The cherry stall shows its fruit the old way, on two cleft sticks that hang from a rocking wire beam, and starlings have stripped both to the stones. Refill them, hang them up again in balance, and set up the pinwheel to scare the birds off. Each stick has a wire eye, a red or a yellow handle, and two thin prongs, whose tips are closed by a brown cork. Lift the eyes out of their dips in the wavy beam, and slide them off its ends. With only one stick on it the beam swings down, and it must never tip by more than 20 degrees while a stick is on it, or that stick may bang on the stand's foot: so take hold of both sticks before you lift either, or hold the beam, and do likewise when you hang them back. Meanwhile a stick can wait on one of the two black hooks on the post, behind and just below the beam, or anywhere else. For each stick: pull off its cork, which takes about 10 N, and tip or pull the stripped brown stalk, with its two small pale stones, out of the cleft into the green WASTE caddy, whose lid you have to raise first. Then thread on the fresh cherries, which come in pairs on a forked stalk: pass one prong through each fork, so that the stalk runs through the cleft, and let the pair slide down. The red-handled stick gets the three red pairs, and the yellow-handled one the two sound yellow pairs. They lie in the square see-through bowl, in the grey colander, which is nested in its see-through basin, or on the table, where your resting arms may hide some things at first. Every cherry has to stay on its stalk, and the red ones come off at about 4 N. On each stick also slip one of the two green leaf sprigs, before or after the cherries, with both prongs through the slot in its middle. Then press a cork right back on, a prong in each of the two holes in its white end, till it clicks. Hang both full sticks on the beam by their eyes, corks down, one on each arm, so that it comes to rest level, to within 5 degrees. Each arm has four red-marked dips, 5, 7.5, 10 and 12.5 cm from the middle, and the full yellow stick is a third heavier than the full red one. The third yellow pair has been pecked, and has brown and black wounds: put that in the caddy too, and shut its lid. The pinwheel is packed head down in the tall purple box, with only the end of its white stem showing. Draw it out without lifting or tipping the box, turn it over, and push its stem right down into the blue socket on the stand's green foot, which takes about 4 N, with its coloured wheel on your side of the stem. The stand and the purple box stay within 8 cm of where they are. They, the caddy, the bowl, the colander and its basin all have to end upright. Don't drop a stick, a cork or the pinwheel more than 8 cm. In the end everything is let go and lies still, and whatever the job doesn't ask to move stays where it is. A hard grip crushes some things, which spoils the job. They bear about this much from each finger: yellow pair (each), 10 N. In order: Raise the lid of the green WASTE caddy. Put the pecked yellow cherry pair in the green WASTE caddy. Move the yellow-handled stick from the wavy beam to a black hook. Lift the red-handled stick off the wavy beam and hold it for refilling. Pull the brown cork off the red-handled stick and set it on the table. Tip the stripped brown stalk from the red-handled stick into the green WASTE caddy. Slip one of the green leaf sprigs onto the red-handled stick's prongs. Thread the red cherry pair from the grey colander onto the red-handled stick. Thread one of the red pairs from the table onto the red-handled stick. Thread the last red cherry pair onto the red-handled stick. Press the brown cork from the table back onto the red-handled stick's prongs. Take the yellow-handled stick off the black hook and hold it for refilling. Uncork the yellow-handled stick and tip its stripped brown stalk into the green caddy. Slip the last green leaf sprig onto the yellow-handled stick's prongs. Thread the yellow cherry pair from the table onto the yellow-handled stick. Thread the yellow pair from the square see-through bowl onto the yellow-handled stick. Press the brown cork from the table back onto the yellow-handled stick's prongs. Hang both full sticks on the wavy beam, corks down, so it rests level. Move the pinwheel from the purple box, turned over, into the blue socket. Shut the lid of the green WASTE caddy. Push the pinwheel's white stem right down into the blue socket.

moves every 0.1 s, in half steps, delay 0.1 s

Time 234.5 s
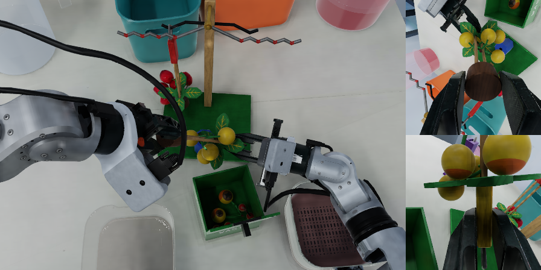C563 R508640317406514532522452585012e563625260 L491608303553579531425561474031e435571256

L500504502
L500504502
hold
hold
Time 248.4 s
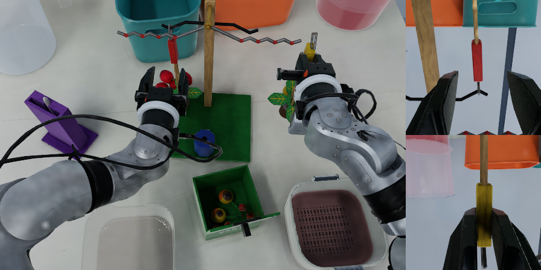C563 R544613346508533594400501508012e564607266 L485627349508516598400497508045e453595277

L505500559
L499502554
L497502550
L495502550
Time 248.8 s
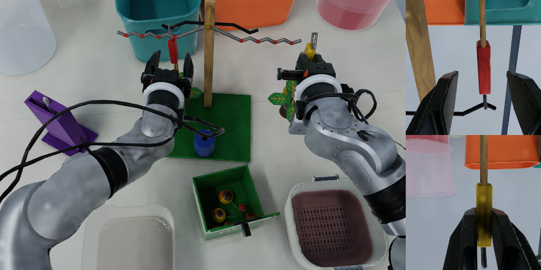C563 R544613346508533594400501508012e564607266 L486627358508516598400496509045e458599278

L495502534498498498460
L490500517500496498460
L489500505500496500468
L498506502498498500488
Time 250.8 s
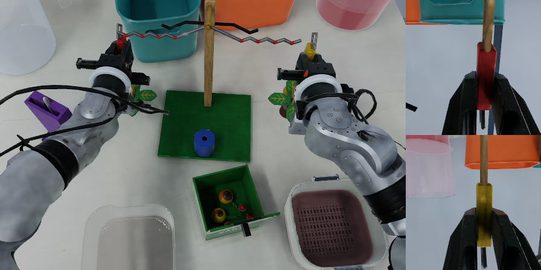C563 R544613346508533594400501508012e564607266 L465624360507519598400498508012e445595275

L484468476
L493478483
L496472476
L491462465
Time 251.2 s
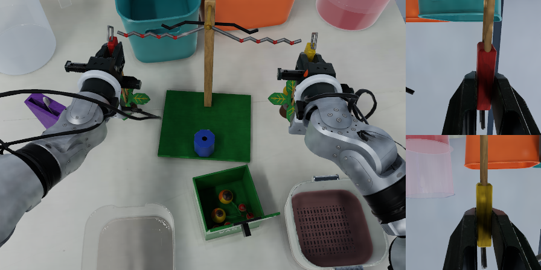C563 R544613346508533594400501508012e564607266 L462622356507519598400498508012e441591272

L492466473
L505484486
L510490497
L506486501
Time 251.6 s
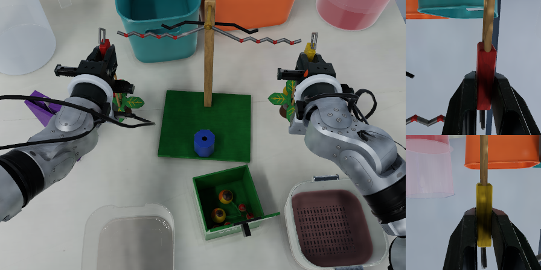C563 R544613346508533594400501508012e564607266 L460619353507519598400497508012e438589270

L506486501
L504484500
L504486500
L504490500
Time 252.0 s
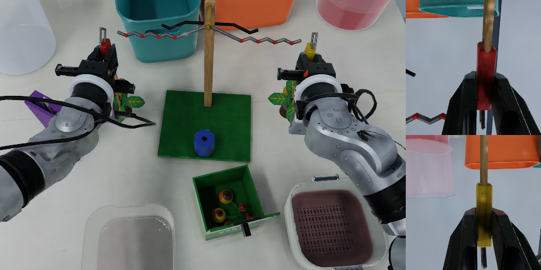C563 R544613346508533594400501508012e564607266 L461618353508517598400497508012e438588270

L502494500
L500496500
hold
hold
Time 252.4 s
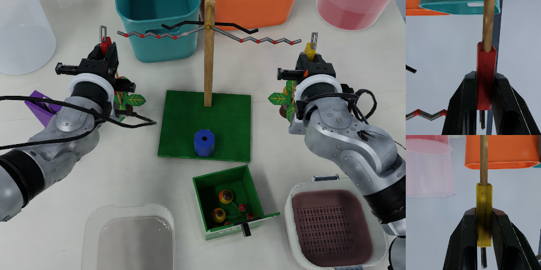C563 R544613346508533594400501508012e564607266 L461617353508517598400498508012e438588270

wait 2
R496498500 L506496501
R490494497 L512494501
R486492497 L516494499
R480494494 L518496498
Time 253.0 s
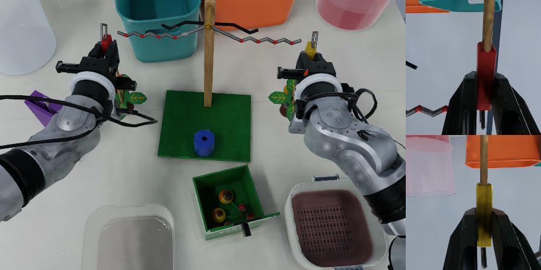C563 R544612346509533594400501509012e564607266 L462616353508515598400497508012e438588270

R478498498 L518498498
R476500500 L522504498
R476502502 L524506498
R478506500 L522506498
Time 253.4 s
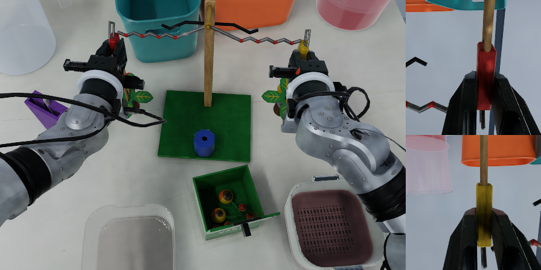C563 R540611346509532594400501509012e562607268 L466615353508516598400497508012e440587271

R474510502 L524506498
R472514501 L526508498
R466512503 L524508498
R464508503 L520506498
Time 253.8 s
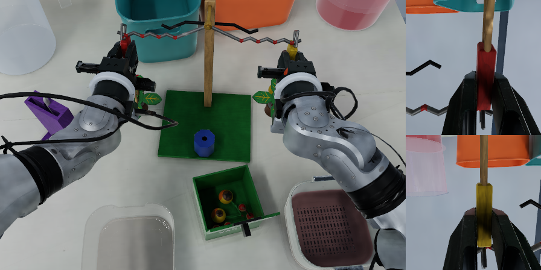C563 R536612346508533594400500509012e560608270 L470616352508516598400497509012e442587272

R460506502 L518504498
R464506503 L520506498
R464506503 L520504498
R463504505 L520502500
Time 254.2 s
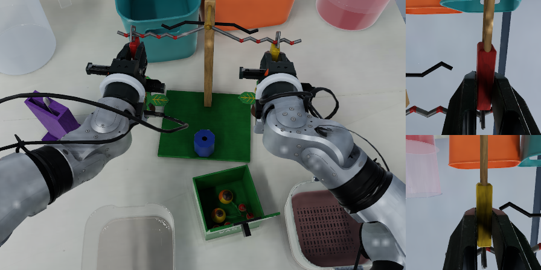C563 R529612346508533594400500508012e557609273 L474616352508516598400497509012e444588273

R478504504 L512500501
R480504502 L512502501
R480504502 L508502501
R474504502 L510502499
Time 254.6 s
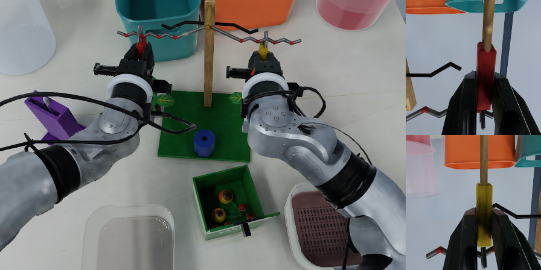C563 R525613347508533594400500508012e554609275 L476617352508516598400497509012e446588273

R484504503 L506500501
R490508501500500500490 L504506500498498496490
R492512501502500504490 L504512500499498492490
R492516501501500508490 L504516500499498488490
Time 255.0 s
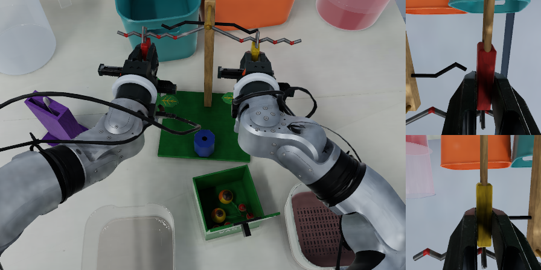C563 R523613347508533594400499509012e553610276 L477616352508516598400499508012e446588274

R490520501501498510490 L502520500497498488490
R490512501501498506490 L502514500497498492490
R492504501 L500510500
R494500499 L500508500
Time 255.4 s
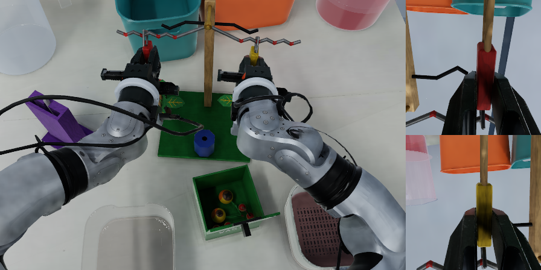C563 R523616347507533594401495510012e553612276 L478618351508516598400504508012e447590274

R494500499 L498508500
R494502499 L498508500
R496502500 L498508500
R496502500 L498508500
R496502500 L500506502
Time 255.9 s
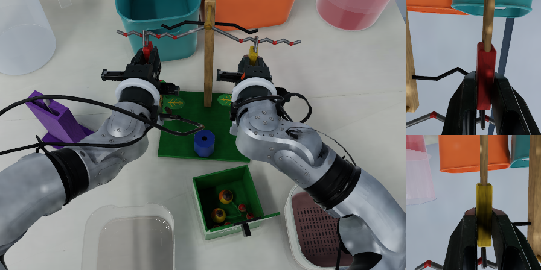C563 R522616347507533594401495509012e553612276 L478619351508517598400504507012e447590274

L500502500
hold
hold
hold
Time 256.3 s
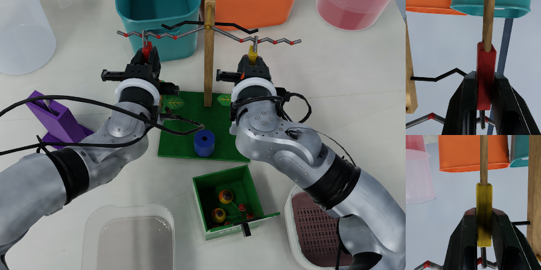C563 R522616347507533594401495509012e553612276 L477619352507517598400504507012e447590274

hold
R500504500 L500504500
R504506498 L498506500
R504506498500500500532 L498504500500502500531
R504504498500500500532 L498506500500502500531
R504500500500502500524 L498506500500500502523
R504496500500502500506 L498502502500500502505
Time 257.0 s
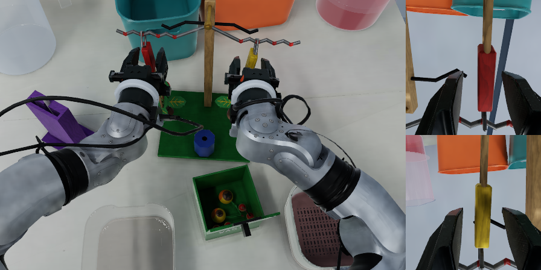C563 R522617347506533594400495508041e553613276 L477619351508517598400505507040e446590274

R506496501
R506496501
R506496503
R504498502
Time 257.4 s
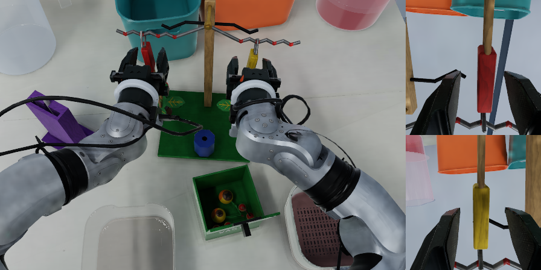C563 R522617347506533594400495508042e553613276 L477619352508517598400505507040e446590274

R504498500
hold
hold
hold
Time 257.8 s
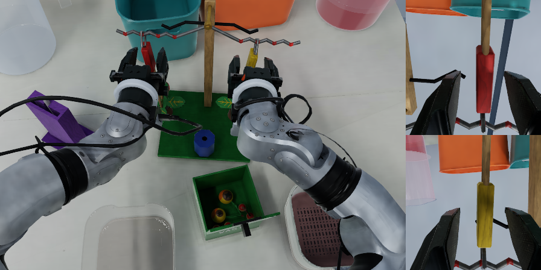C563 R522617347507533594401495509042e553612276 L477619352508517598400504507040e446590274

hold
hold
hold
hold
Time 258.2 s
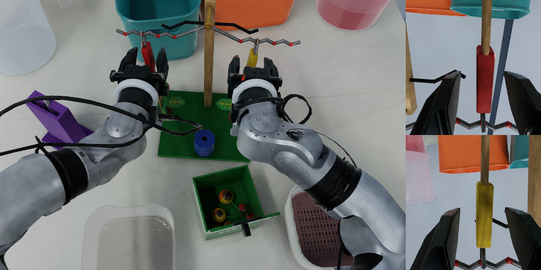C563 R522616347506533594401495509042e553612275 L477619352508517598400504507040e446590274

hold
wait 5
R496500474500490500500 L497502470
R493500447500480500500 L493502439500498496500
R489500427500472500500 L493500417
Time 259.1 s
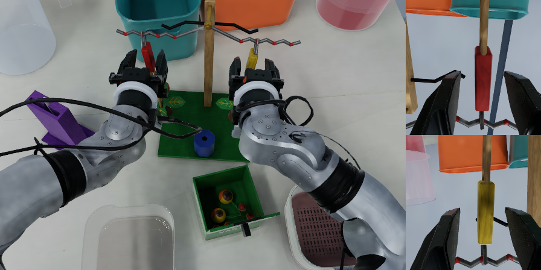C563 R524616343504533594400496506042e556612273 L476620348507517598400504506040e444589273

R483498442500476502500 L502496436
R481496444495480516500 L494500451498498480500
R483496442487484529500 L484504460495494465500
R490496453480496538500 L475502470496490453500
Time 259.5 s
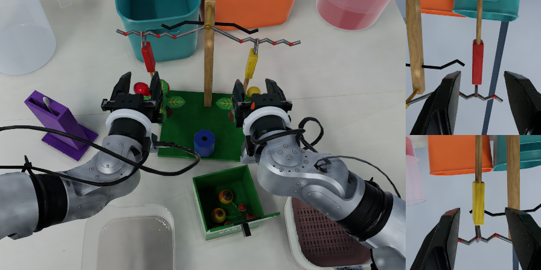C563 R522617333491536593401490494042e562612268 L473620338506518598401513503040e439588271

R489494471478504542500 L480502478496490451500
R493498487476512542500 L481500486497488449500
R497502492476514542500 L479500490495488449500
R501504494474516542500 L479500492495488449500
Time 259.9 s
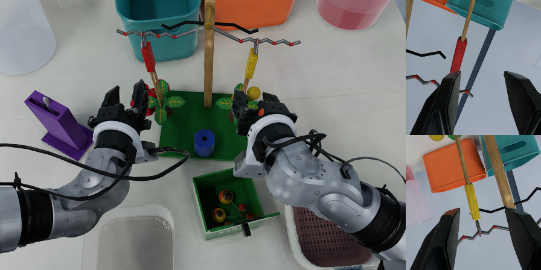C563 R520615329484543589406466500042e564612266 L470622335503519598408540495040e434592269

R502504496474516542500 L477498492495488449500
R502504496472516542500 L479498492497490449500
R502504496472516542500 L479496490497490449500
R501504494472516540500 L481496490497490449500
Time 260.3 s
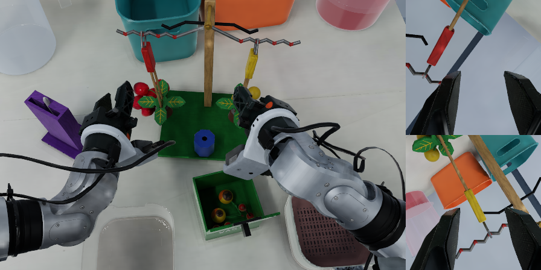C563 R521616328481552583417446515042e563613267 L465623334501523597424563486040e430596267

R501502494474516540500 L481496492497490449500
R500502496474516540500 L481496492497488449500
R500500496474516542500 L481494492497488449500
R500504496472516542500 L481492492499490450500
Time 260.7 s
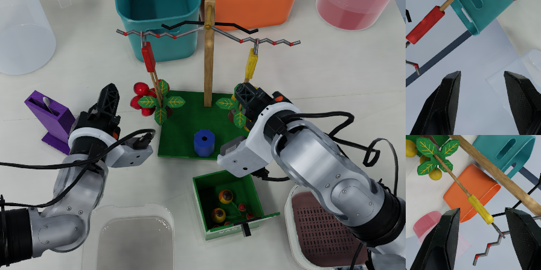C563 R520616326475558577434432530042e562614268 L461624333500526596446581478040e426601264

R501502494472518540500e502488500 L479492492498490452500
R501502494470518539500e504484500 L481492492498490452500
R501506494469518537500 L483490492499490450500
R495510493467514537500 L481490492499490450500
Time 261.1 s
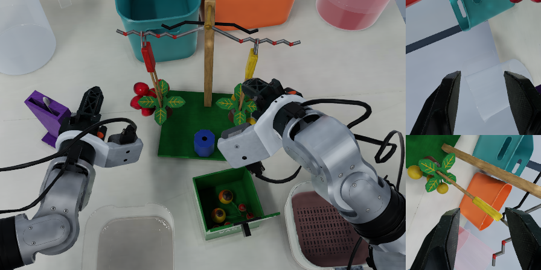C563 R520615325469563571454425547042e561612268 L457626332500530595473592471040e423606261

R497506494469516537500 L479488492499490450500
R497500494469516537500e500482502 L481486492498490452500
R497500494467518535500e502478500 L483488492500490452500e488534477
R499504492465518533500 L483486492500490452500e490536477
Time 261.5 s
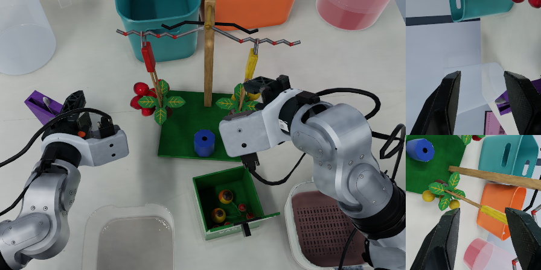C563 R519614323461567563475427563042e560611270 L451627331500534594502594466040e420611257

R495510491463516535500 L480484494501490450500
R497508492463516533500 L482480494503490450500
R497500494465516533500e500480502 L480484494500490452500
R497500492463516533500e502476500 L480486494500490452500
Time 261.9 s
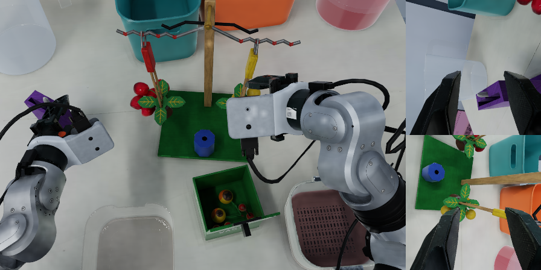C563 R518614321453570553496438578042e560608271 L447627329502537593532588465040e419617253

R497506492461516531500 L476486494500490452500
R495510491459514530500 L478488494500490452500
R497506492459514528500 L476488494500488454500
R495504489459514528500e498480502 L479488492500488454500
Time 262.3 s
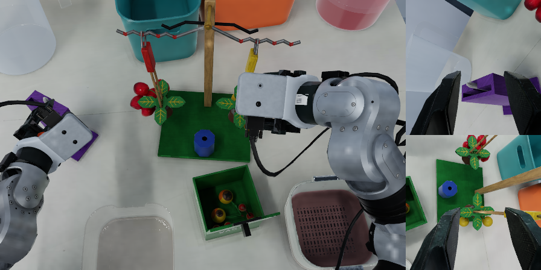C563 R517613319444571542513457589042e559605271 L443627329505538592558574466040e419622249

R495502489459514528500e498476500 L477492492500488454500
R495506489457514528500 L473492491498488454500
R495508491455514526500 L473494491498488454500
R495504491455512526500 L473494490498490454500
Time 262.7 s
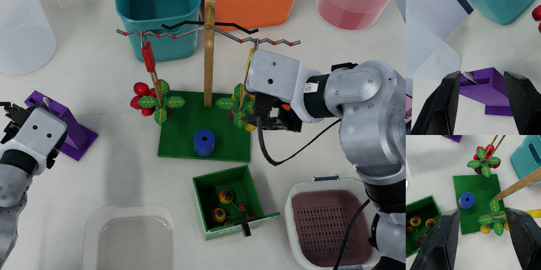C563 R516611317435569532526481595042e558602272 L438627328508538592579554470040e420627248

R495506489455512526500 L475496490498490454500
R495506489455512526500e496480500 L475496490498490454500
R495502489458512524500e496478500 L477498490496490453500
R495502489456510524496 L475500492496490453500
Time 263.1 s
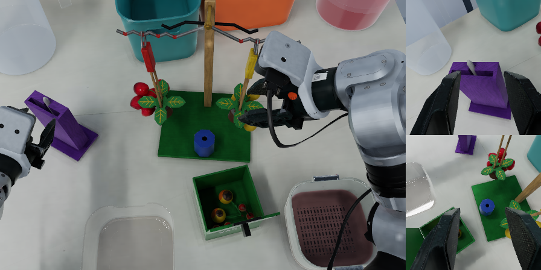C563 R514609315426564521533508594042e557599273 L433628327512538592593529476040e422631247

R495508489456512524500 L476504494496490455500
R495506491462508521500 L485512507497492466500
R495504491470506515500 L494516518498496480500
R494504495479504510500e500486498 L500516522499498488500
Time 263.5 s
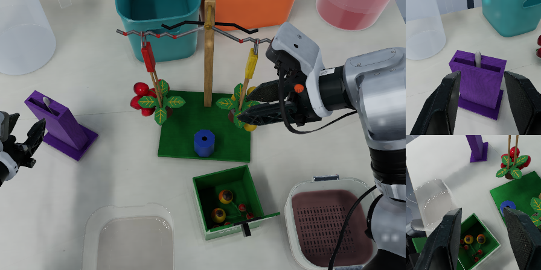C563 R514608313419558513536531588039e556597273 L429631328514538591598506482040e424633247

R496506496483504509500e503486494 L504510520503500494500
R496508496485504507500 L507510517502502496500
R498510498488502505500 L507504515502502498500
R498506500490502503500 L507498511
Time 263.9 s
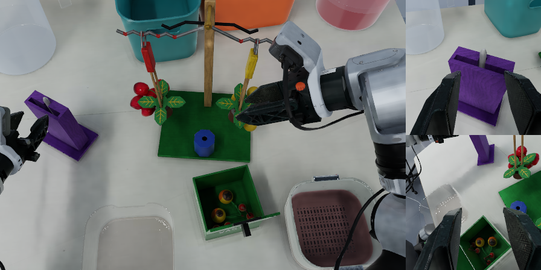C563 R513608313417555510536539585039e556595273 L428634332514538591599501484040e426634249

R496502496479506510500 L510494505
R495500491468508519500 L508492503
R493500489460510524500 L510490501
R493498491458510524500e494488501 L508490501
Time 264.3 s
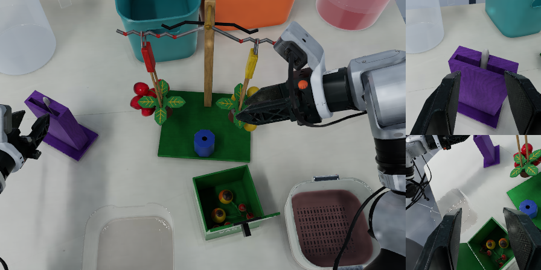C563 R513606312412548507535553577039e555595273 L428635332514539591599500485040e426634250

R495502493470506515500e496488500 L510488499504504500500
R498506498483504507500 L510488499504504500500
R500512500492502501500 L508488499
R500508500 L504494500
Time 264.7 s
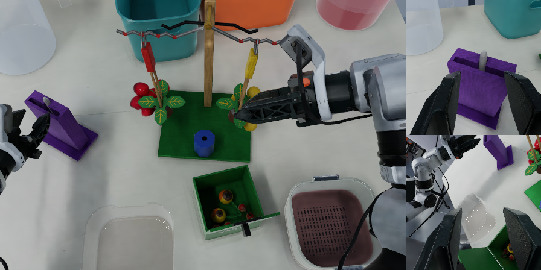C563 R512605311409542504533564569039e555594273 L428634332515538592599501483040e426634250

R500508500
R502508502
R502508502
R500506500
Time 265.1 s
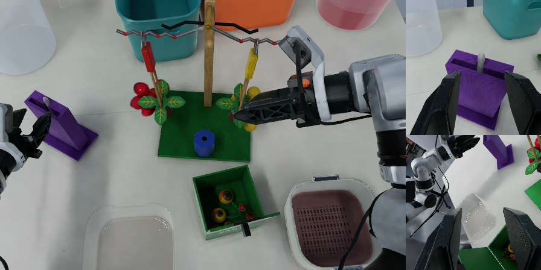C563 R512606311409542504533565568039e555594273 L429633332515537591599501483040e426634250

hold
hold
hold
hold
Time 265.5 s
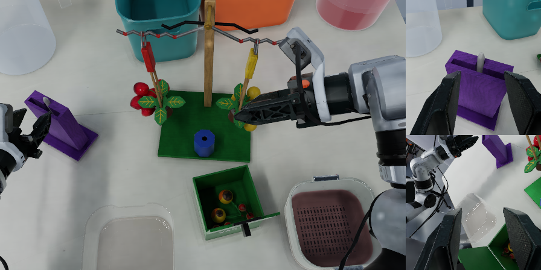C563 R512606311409542504533566568039e555594273 L429633332515537591599501483040e427633251

L504506518
L509514539
L510522545
L507528539
L505524535
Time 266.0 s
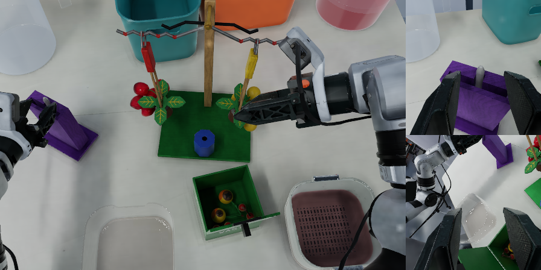C563 R512606311409542504533566568039e555594273 L430635339516537592599500483040e428632254

L507520535
L506514523500500502460
L503512508500500502460
L504506500500502502473
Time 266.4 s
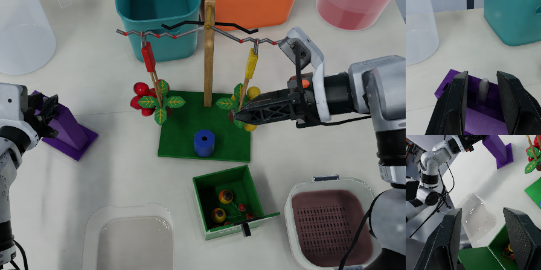C563 R512606311409542504533566568039e555594273 L430637343515536592599501483008e430631257

L504506500498502502492
L504506500498500502493
L502506500498500502493
L504490500
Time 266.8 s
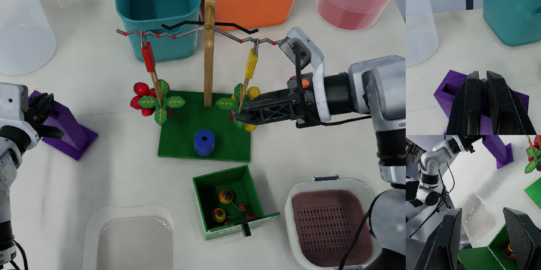C563 R512606311409542504533566568039e555594273 L431637343516536592599501483008e430631257

L504474500
L502460498
L500448500
L500430500
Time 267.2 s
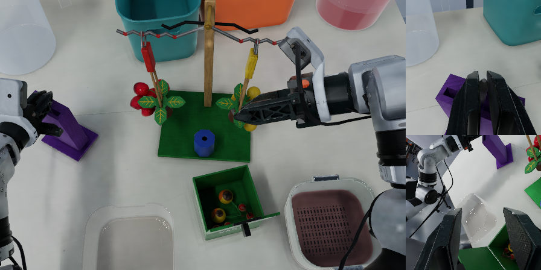C563 R512606311409542504533566568039e555594273 L431633343515539591598502483008e429628259

L500416500
L502408500
L502410498
L500412498
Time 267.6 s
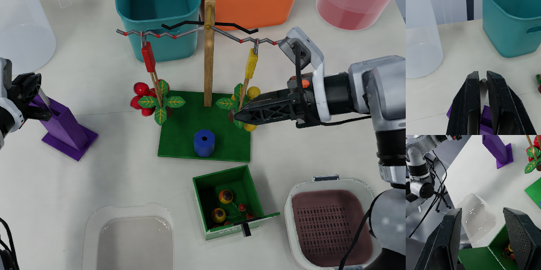C563 R512606311409542504533566568039e555594273 L431618344515537592598503483008e428620263

L498416498
L500418500
L498422498
L498456498
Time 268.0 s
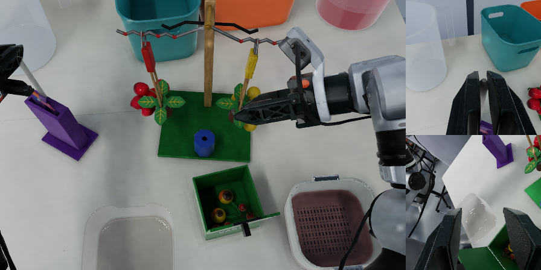C563 R512606311409542504533566568039e555594273 L431601344516536592598502482008e428611266

L496488498
L498506500
hold
hold
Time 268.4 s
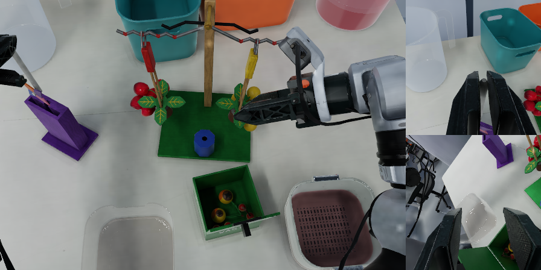C563 R512606311409542504533566568039e555594273 L431600344515537591599502483008e428606267

hold
L507488495505504511493
L517476491508510523493
L527484486511516535493
L532498485512516541493
L535506485514518541493
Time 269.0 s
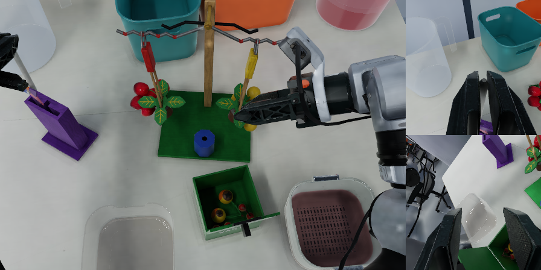C563 R512606311409542504533566568039e555594273 L435598342516536592595519476008e427607265

L536506483516520542493
Re503486494 L534504483516520542493
Re503484492 L534504483516520542493
L535504485516518542493
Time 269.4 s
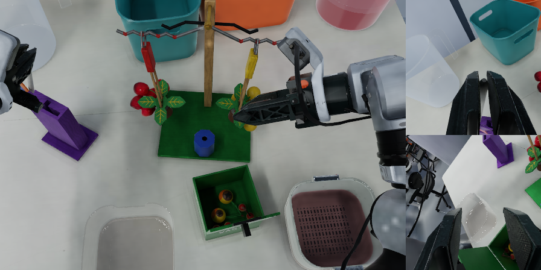C563 R511606310409542503532565569039e555593273 L441601338518534592584543467008e423611261

R504504502 L533506485516518542493
L533506485516518542493
L532508485516518542493
L532508485514518539493
